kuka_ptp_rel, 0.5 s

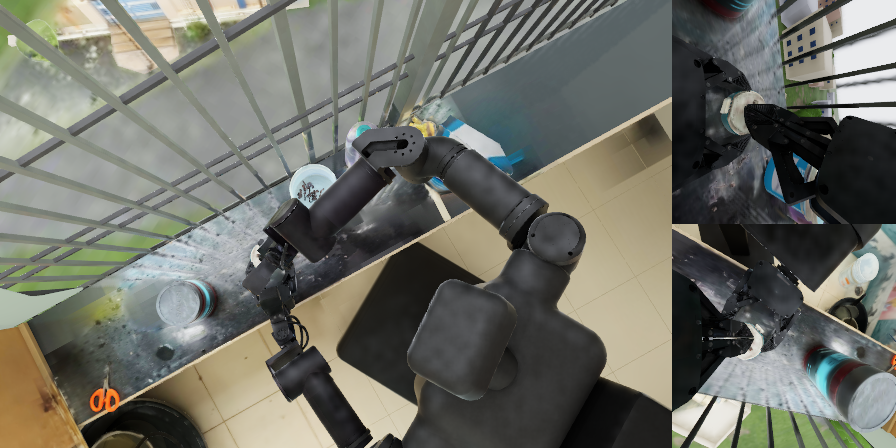R joints 107 -166 -87 -87 -46 59 14, 452 77 56, 18 29 -94, 98 -11 15, 0. L joints 3 21 -20 -97 6 19 -20, 464 70 14, 66 -56 -50, -65 -76 0, 76. Camera 286 9 1407, 5 -8 -100, -85 -53 0

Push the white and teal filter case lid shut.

R: PTP_REL {A1 0.15, A2 -0.28, A3 0.27, A4 0.73, A5 0.30, A6 -0.56, A7 0.18}
L: GRIP(65.2)
